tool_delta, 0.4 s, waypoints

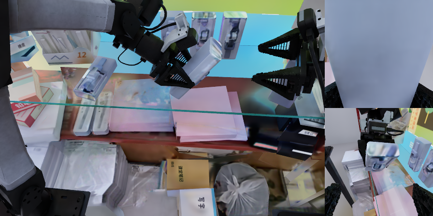R 186 338 340, -92 24 32, 34 3 94, 93. L 48 413 382, 80 55 -24, -17 -17 -97, 69. Camera 539, -4 82 57, 100 5 0

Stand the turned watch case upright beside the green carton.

R492494507502499502501 L517509509492513517480
